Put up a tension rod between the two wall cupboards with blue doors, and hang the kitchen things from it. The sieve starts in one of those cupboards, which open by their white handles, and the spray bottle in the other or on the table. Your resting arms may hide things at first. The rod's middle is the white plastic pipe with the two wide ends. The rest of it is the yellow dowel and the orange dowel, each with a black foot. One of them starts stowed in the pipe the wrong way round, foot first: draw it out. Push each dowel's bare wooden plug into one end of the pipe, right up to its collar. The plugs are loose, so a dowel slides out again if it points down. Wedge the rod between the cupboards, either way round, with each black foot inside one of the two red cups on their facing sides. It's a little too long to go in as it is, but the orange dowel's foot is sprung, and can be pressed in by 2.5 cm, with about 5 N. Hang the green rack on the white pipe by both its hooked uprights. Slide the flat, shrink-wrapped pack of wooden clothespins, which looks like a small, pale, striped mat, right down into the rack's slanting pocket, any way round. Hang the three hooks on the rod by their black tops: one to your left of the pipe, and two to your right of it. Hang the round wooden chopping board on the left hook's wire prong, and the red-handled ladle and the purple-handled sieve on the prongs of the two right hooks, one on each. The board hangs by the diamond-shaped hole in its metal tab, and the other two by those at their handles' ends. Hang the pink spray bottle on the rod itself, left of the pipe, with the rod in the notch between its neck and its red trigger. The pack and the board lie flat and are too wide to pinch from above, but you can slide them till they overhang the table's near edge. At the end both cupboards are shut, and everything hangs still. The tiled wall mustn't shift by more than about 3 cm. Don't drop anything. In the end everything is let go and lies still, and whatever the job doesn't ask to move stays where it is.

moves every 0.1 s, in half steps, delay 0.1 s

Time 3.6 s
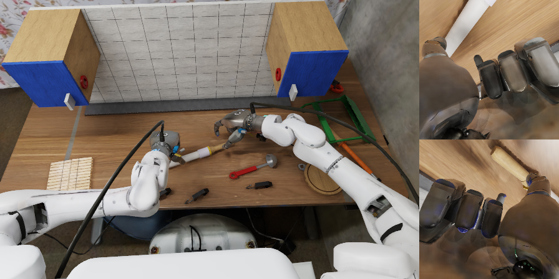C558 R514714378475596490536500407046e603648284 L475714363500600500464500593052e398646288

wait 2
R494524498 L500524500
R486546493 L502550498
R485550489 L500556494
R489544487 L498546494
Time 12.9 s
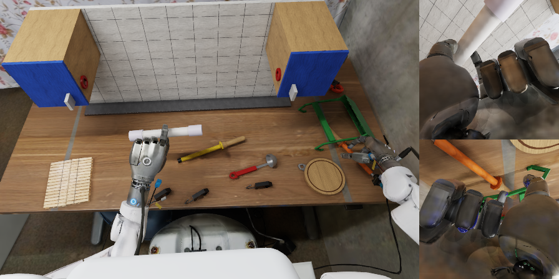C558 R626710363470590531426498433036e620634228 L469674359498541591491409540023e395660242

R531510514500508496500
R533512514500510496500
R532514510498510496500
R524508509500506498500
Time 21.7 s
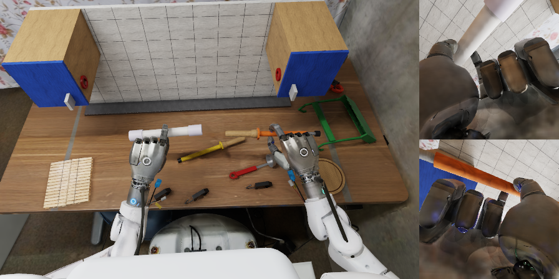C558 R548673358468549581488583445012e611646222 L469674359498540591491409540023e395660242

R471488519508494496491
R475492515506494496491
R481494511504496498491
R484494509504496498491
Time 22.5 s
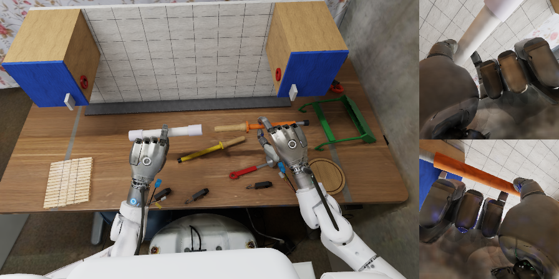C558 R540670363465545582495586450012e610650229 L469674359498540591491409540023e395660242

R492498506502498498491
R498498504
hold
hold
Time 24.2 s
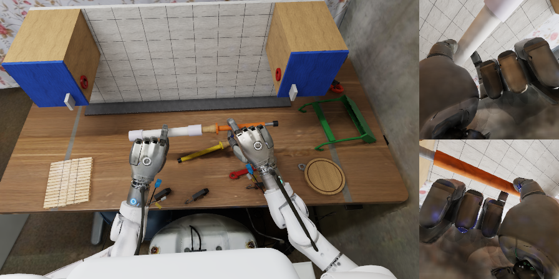C558 R516671362463545581497587451012e600661233 L469674359498541591491409540023e395660242

R468500498
R468502498
R474502499
R482500499
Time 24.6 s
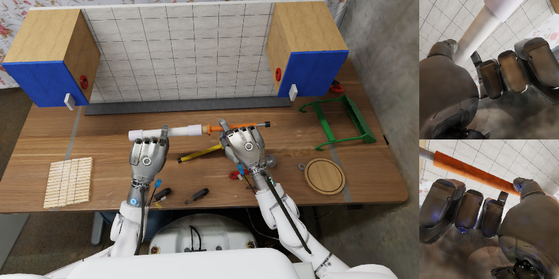C558 R510671362463545581497587451012e597663234 L469674359498541591491409540023e395660242

R486500499
R486500499
R484500499
R484500499
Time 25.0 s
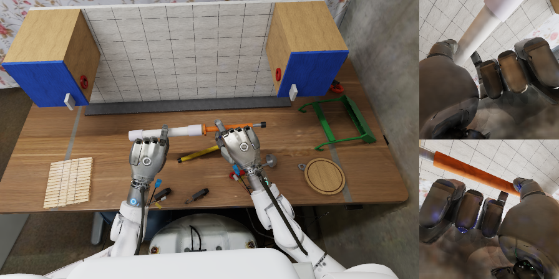C558 R507672362463545581497587451011e595665234 L469674359498541591491409540023e395660242

R486500499
R492500500
R494502500
R496502498
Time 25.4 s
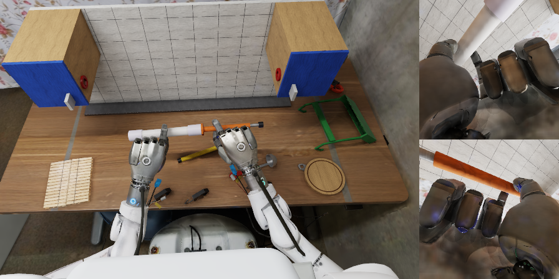C558 R506672362463545582497587451011e594665234 L468674360497541591491409540023e395660242

R496500498
R496500498
R496500498
R496500498
R496500498
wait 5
L502500500500500500529
L502500500500500500529
L502500500500500500522
R508496504 L492502504
R508496504 L492502504
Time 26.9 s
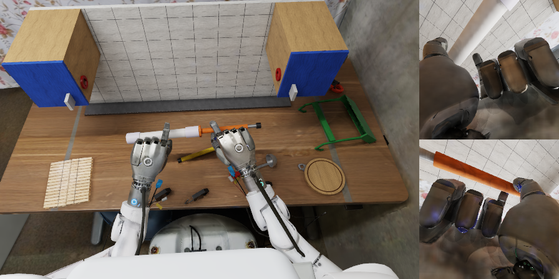C558 R505672361462545581497587450011e593666234 L470674359498540592492409540046e395661242

R506498504 L494502504
R504498502 L496500502
hold
hold
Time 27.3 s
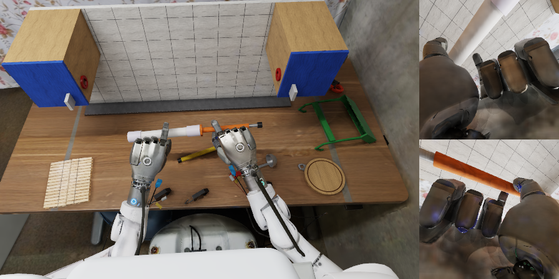C558 R506672361463545581497587451011e594665234 L469674359498541591491409540046e395660241

R524504501499500512491 L499490472
R546508504499500524491 L501478444498500498500
R544514506499502518491 L505484446
R550516505499500516491 L504514466482500491495
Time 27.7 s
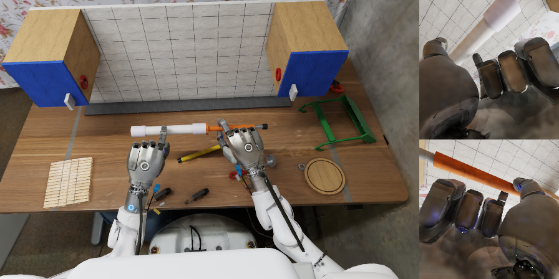C558 R512672362458540581486586451011e595665233 L469671352498541591491409540046e393658238

R560512501499500520491 L499538478469500488495
R576514502499502512491 L501542488467500486500
R574510498 L504538496473500489500e499498484
R568508498498500500491 L506530502479500489500e503502486
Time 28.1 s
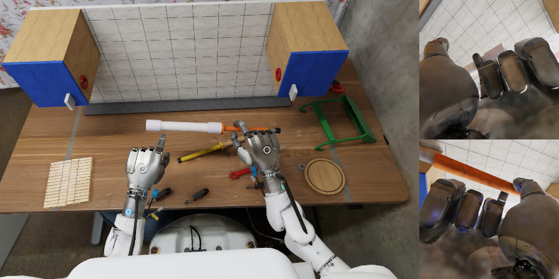C558 R525673362454536581477584450011e598662231 L468679350501559580484421559044e391656236

R568508498 L508532508477498489500
R572506496 L511534515475498489500
R570506498 L515530515479500489500
R570506496e515482485 L519528521478500491500
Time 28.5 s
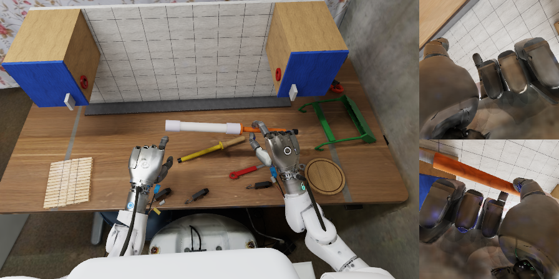C558 R538674362454536581476583450011e604657229 L470687352505572569477434571044e392658236

R572508496e511484483 L523534525477500489500
R572506498 L523528525479500489500
R572506498 L523532525478498491500
R574506496 L527536529476498491500
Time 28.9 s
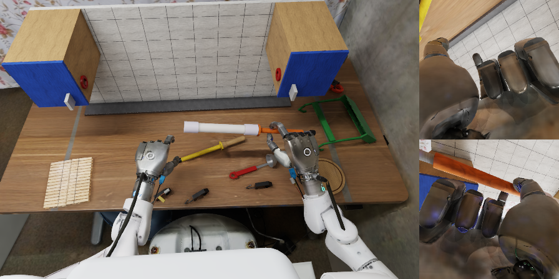C558 R552674361454536581476583450011e606653227 L474695357510583555472449581044e395660241

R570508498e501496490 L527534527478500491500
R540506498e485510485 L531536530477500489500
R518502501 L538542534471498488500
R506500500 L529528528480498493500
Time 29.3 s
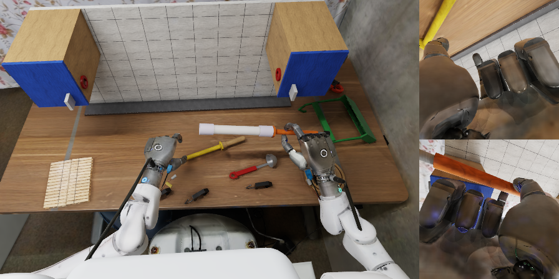C558 R560675361454536581477583450011e607652225 L481704362517591538468469589044e400664247

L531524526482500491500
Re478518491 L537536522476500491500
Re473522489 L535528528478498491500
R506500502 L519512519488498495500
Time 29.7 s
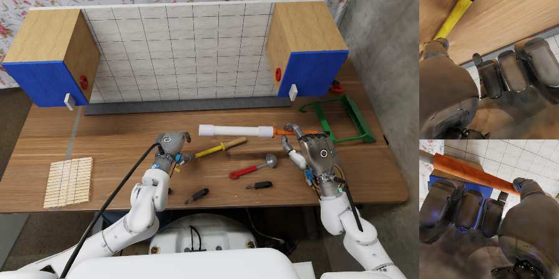C558 R560675360454536581477583449011e605654224 L487710367523594524466484593044e406667254

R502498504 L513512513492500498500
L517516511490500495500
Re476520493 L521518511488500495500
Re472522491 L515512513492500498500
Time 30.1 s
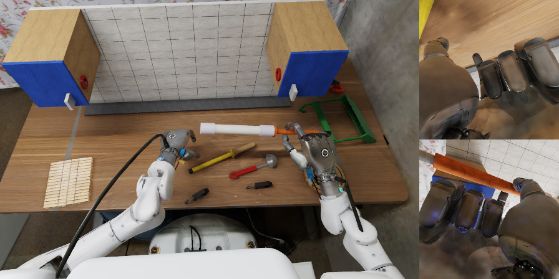C558 R560675361454537581478583449011e604655224 L491713369525595517465492593044e410668259

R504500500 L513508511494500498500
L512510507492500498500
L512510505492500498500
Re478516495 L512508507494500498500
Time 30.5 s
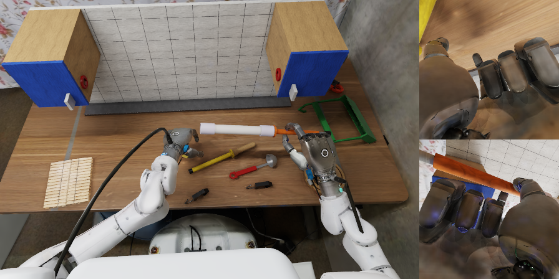C558 R561675361454536581477583450011e601657223 L493714371527596513465497594044e413669262

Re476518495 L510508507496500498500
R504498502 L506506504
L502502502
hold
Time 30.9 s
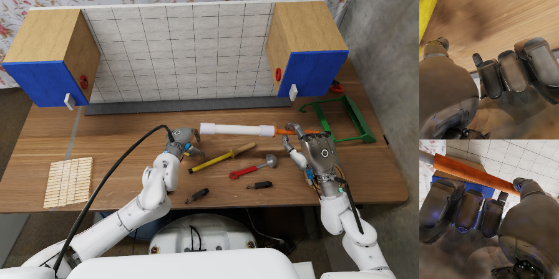C558 R561675361454536581477583450011e599658222 L494716371527596511465499594044e414669263

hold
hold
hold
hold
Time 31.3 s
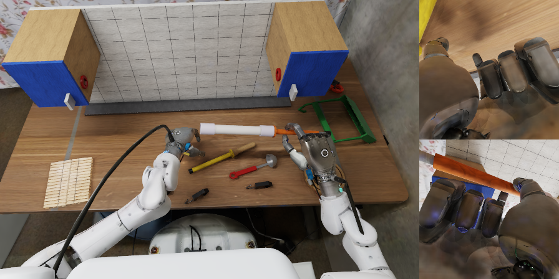C558 R561675361454536581477583450011e599659222 L494715372528596511465499594044e414669263

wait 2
L517500485500496500500
L530500471
L540504462498496498500
L523506475
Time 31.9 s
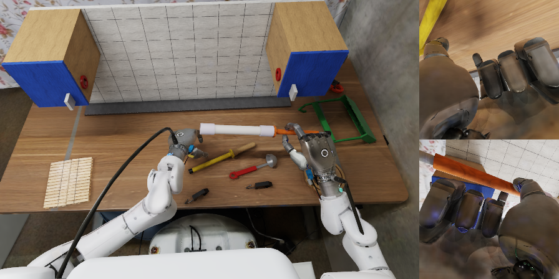C558 R561675361454536581477583450011e598659222 L497715369527595512462499593044e417670263

L519504479
L515502483498498500500
L519502479
L517500483500498500500
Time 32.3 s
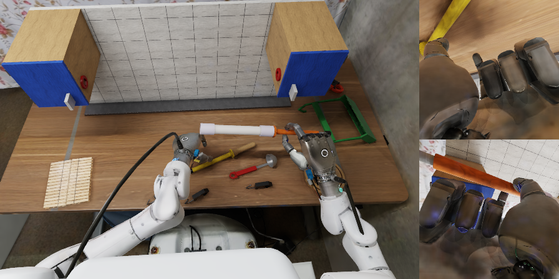C558 R561675361454536581477583450011e598659222 L501715365527595512461500592044e420671262

L513500485
L515504483
L513504483498498500500
L513502487e521510483
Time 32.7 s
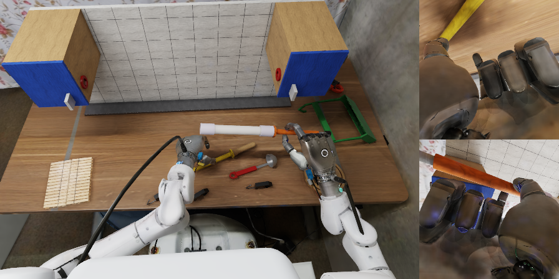C558 R561675361454536581477583450011e598659222 L503715363527595513459499591044e422672261

L509504490e515508483
L500508492
L496506498
L498502498
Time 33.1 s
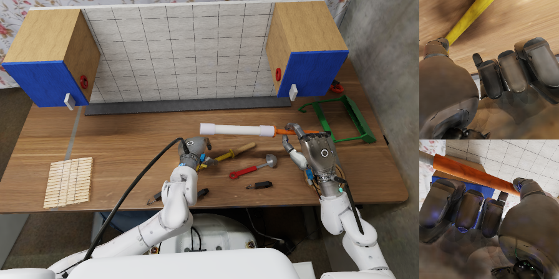C558 R561675361454536581477583450011e598659222 L505715362527595513459499591044e425673259

L498502498
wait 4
L508524500
L516546503500498500500
L516552499
L512544501
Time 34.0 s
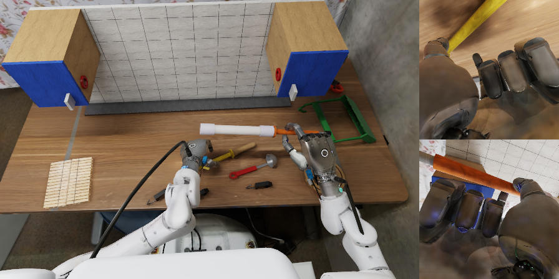C558 R561675361454536581477583450011e598659222 L507722362527595513459500591044e427674258

L506530502
L504520502
L502510502
L502504500
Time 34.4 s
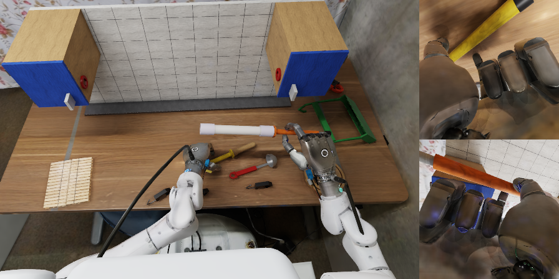C558 R561675361454536581477583450011e598659222 L508726363527595513458500591044e429674257

L502502500500500500460
L502500500500500500460
L502500500500500500489
L502500500500500500490
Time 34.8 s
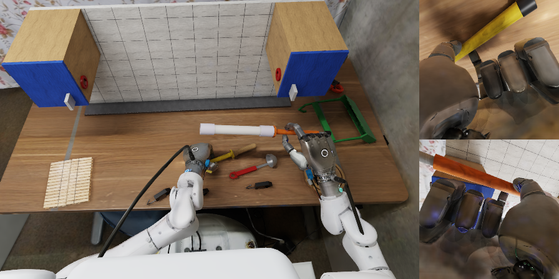C558 R561675361454536581477583450011e598659222 L508726363527596513458500591012e429674257

L502500500500500500490
L500500500500500500490
L482476499
L466452498
L442432501
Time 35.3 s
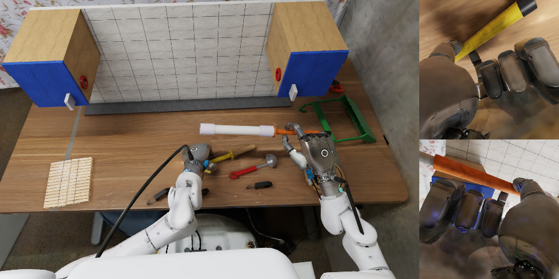C558 R561675361454536581477583450011e598659222 L504723362526596511458500591012e426674257

L430424500
L452450502
L486476503
L502498498
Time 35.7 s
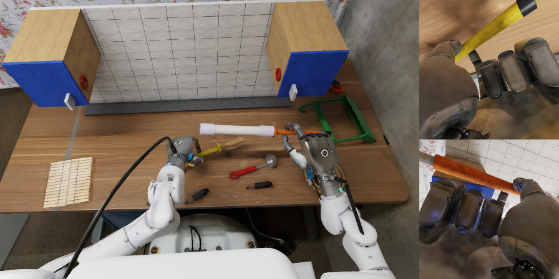C558 R561675361454536581477583450011e598659222 L495713362527596513458499591012e417671256

hold
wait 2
R492500500 L470502496506498502490
R484500499502500500491 L440506495512496507490
R478498499 L424510492514496507490
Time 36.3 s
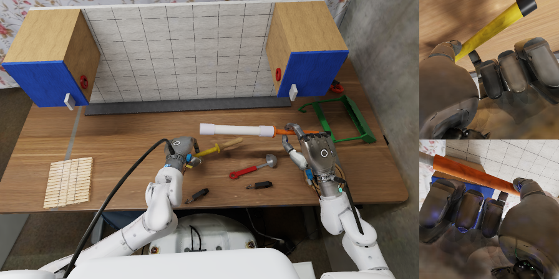C558 R560675361454537581477583450011e598659222 L492714362525595516458496590012e415671254

R484496499 L454506494510498503490
R486496499502500500491e480514497 L452504494510498505490
R482498499e476516497 L442504495514498505490
R482494499504500500491 L424510494516496507490
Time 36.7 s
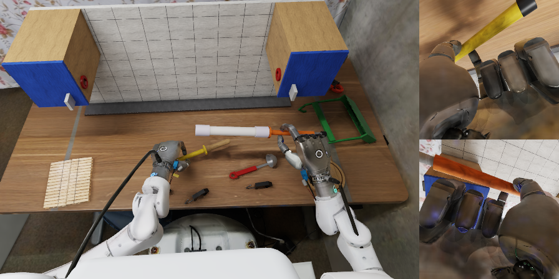C558 R557676361454536581478584450011e596661222 L480715361522594525457487589012e408669247

R488494501 L450506493508496504490
R486496501 L450502493510498507490
R482498499 L440496495516498507490
R478498499502500500491e476512497 L422504492518498509490
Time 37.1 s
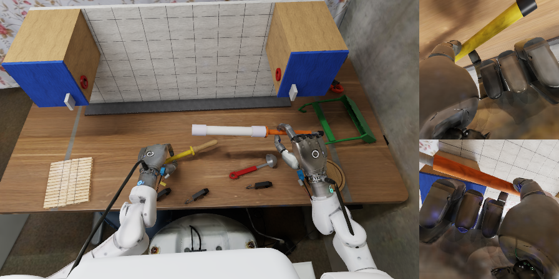C558 R554675361455535582478585452011e593662221 L469715360517593534456477587012e402665240

R484498499e478512499 L450504495510498507490
R488494499 L448500495512498507490
R486494499504500500491 L438490495518500509490
R480496499 L420494492519500513490
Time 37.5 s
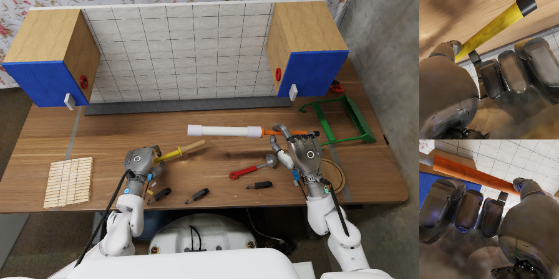C558 R551675360455534582478585453011e590664221 L456714359512588545457464583012e396661233

R486498499 L448496495512500509490
R486498499 L450492495512500509490
R482498501502500498491e478510499 L440480495520502509490
R476498499e476512499 L426480494523504513490
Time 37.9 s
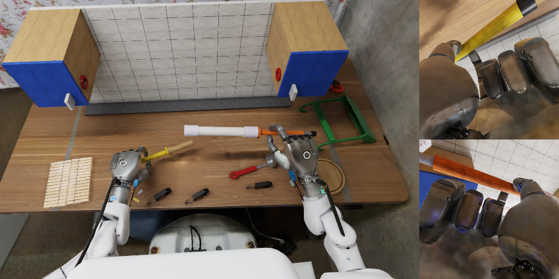C558 R548675360455534583479586453011e588665221 L447712358508584554460453579012e392656229

R480494501504500500491 L426478492521506515490
R480494501 L428472494521506513490
R478496499 L436470495521506513490
R478496499502500500491 L440466495521508513490
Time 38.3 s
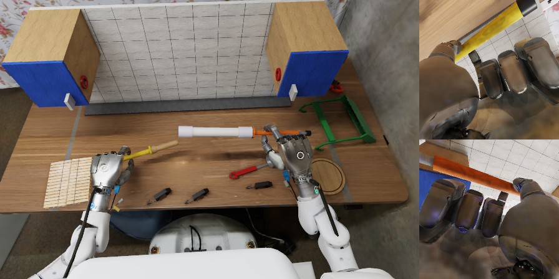C558 R544675360455533583479587455011e585666221 L432705356503573568469436570012e385648227

R476496499 L442460495521510511490
R478496499504500500491 L446460497519508511490
R478496499e478510501 L454454498519510511490
R478498499e478510501 L458446498521514511490
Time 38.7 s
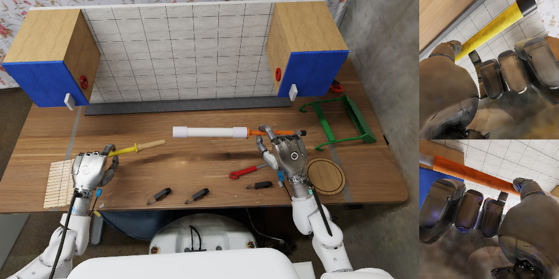C558 R539675360455531584480588456011e583667221 L423696355505562578479424561012e381642226

R480498499502500500491 L460448500519512511490e493484488
R480496499 L472444501518512509490e499490482
R480494499 L478434499518512507490
R480494499504500500491 L482428503518512507490
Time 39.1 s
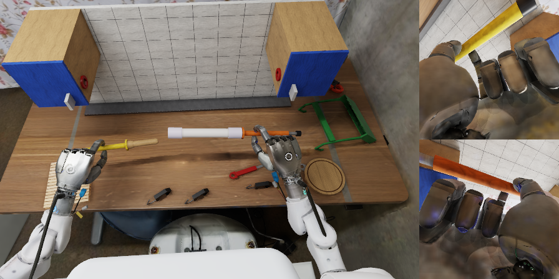C558 R536675360455531584480588457011e580668221 L418684355510551585490415552012e379638225

R486496499 L488456501512508505490
R488496499 L494466500508508502490e509510480
R490498499 L498466500508508502490e515516475
R488498499 L490462503508504502490
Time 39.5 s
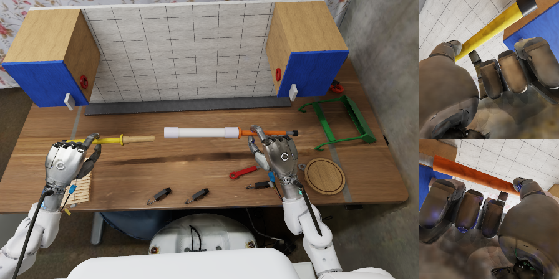C558 R534675360455530584481589458011e579669221 L418675355515545588495412546012e378636224

R490498499 L492468504508504502490
R492496500 L498476500506504502490e511514487
R492496500e486504501 L498482502e517522481
R492496500502500500491e484506501 L492480504504502500490
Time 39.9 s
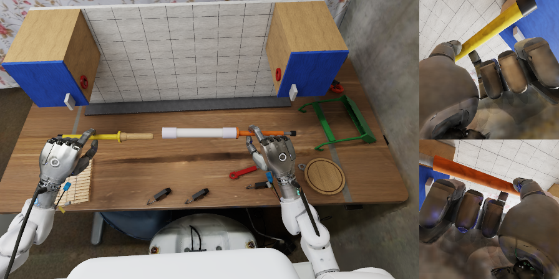C558 R532675360455530584481589458011e578669221 L417671355517542589498410543012e379637222

R496496502 L498478502
R498496502 L498484502504502502490e512518491
L500484502504502502490e519524487
L494486504
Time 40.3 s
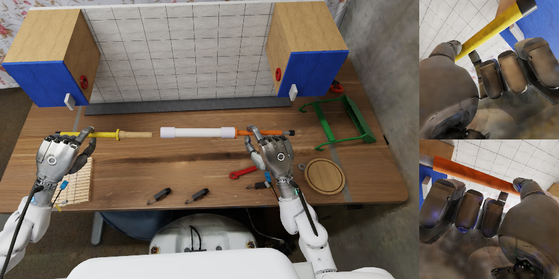C558 R531675360455530584481589458011e576670221 L418668354519540590499409541012e381640220

L494492504
L498500502
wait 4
L518506505500502498490
L538512510500502494490
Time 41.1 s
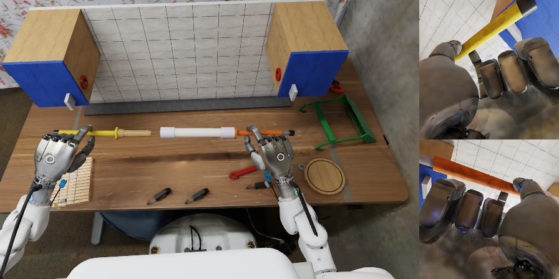C558 R531675360455530584481589459011e576670221 L418667355519539590499408540012e383642219

L544510508
L544504502e528534491
L548498500e531536488
L550494503
